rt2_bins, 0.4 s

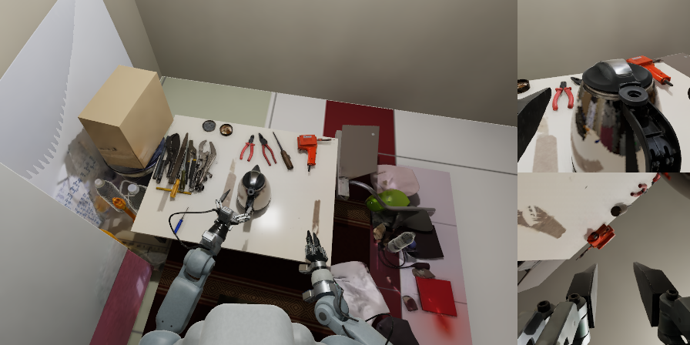R 421 -222 100, 96 11 -24, 7 78 62, 31. L 535 56 199, 90 -43 -8, -43 -90 0, 101. Camera 65 -12 1269, 47 0 -88, 3 -100 1

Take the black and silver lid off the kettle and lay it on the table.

0 128 128 129 82 125 140 179 143 120 129 132 136 124 0
